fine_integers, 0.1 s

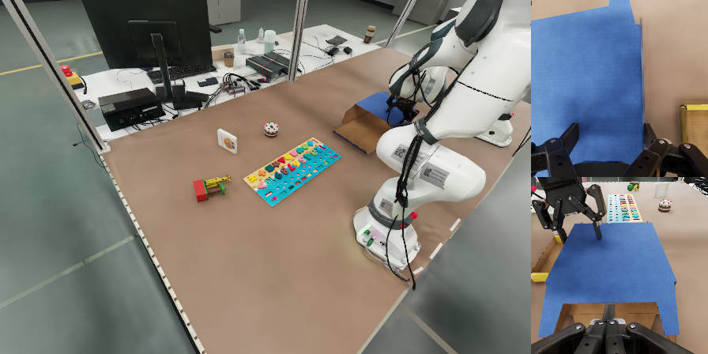R 360 -198 143, 0 79 -62, 100 1 0, 0. L 284 -4 120, 20 -27 -94, -98 0 -21, 80. Camera -58 1153 752, 48 -46 -75, -63 -77 8
36027,-19838,14299,-16735,-16844,-8175,0,28378,-374,12009,21307,-21832,5256,8048

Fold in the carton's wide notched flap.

35991,-17729,13896,-16759,-16794,-8165,0,28073,-132,11512,21343,-21855,5160,8022
